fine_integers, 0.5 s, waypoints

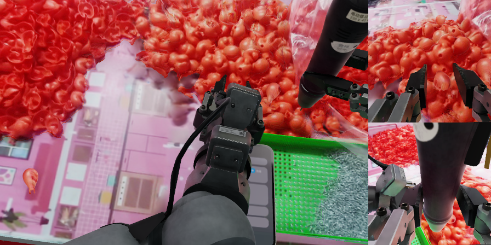R 637 -118 199, 40 81 -42, 90 -43 1, 38. L 683 -40 50, 89 -9 -44, -10 -100 0, 30. Camera 291 49 704, 43 -3 -90, 13 -99 10
63717,-11753,19858,-19082,-12088,-12249,3766,68291,-3953,4970,26189,-1281,16318,3030

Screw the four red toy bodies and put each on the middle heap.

63023,-9409,19783,-18909,-11844,-12274,0,64865,-897,8697,26276,-826,16483,3140
